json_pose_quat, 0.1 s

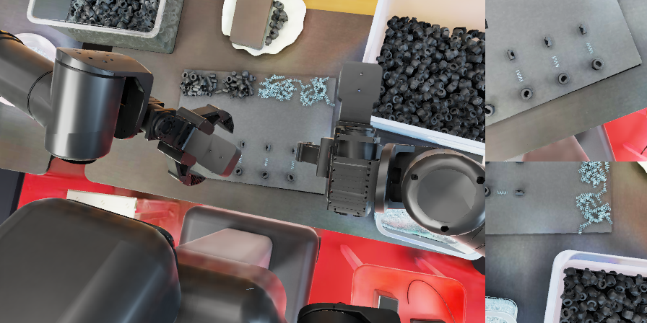R 271 -214 181, 20 2 -98, 6 -100 -1, 94. L 234 10 126, -9 -24 -97, -94 33 1, 94. Camera 181 -170 850, 7 18 -98, 19 -97 -16
{"right": {"position": [0.271, -0.214, 0.181], "rotation": [0.006, -0.994, -0.031, -0.102], "gripper": 0.094}, "left": {"position": [0.234, 0.010, 0.126], "rotation": [0.109, 0.573, -0.809, 0.073], "gripper": 0.094}}

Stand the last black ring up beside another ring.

{"right": {"rotation": [0.006, -0.994, -0.031, -0.101]}, "left": {"position": [0.238, 0.018, 0.131], "rotation": [0.085, 0.582, -0.807, 0.061]}}
